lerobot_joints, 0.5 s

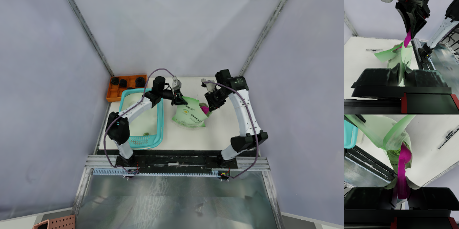R joints 14 91 111 -93 -13 -20, 260 -214 288, 23 29 -93, 59 -80 -10, 20. L joints -32 102 83 1 64 7, 312 -66 280, -12 -98 -13, -98 10 16, 10. Camera -162 -7 970, 49 3 -87, 2 -100 -3
{"right_j1.pos": 14.5, "right_j2.pos": 91.1, "right_j3.pos": 110.7, "right_j4.pos": -92.5, "right_j5.pos": -12.8, "right_j6.pos": -19.7, "right_grip.pos": 23, "left_j1.pos": -32.1, "left_j2.pos": 101.9, "left_j3.pos": 82.6, "left_j4.pos": 1.3, "left_j5.pos": 64.0, "left_j6.pos": 7.2, "left_grip.pos": 12}

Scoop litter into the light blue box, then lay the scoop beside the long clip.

{"right_j1.pos": 7.4, "right_j2.pos": 96.0, "right_j3.pos": 108.5, "right_j4.pos": -93.7, "right_j5.pos": -22.2, "right_j6.pos": 10.3, "right_grip.pos": 0, "left_j1.pos": -32.6, "left_j2.pos": 102.4, "left_j3.pos": 83.4, "left_j4.pos": 0.5, "left_j5.pos": 62.1, "left_j6.pos": 9.3, "left_grip.pos": 0}
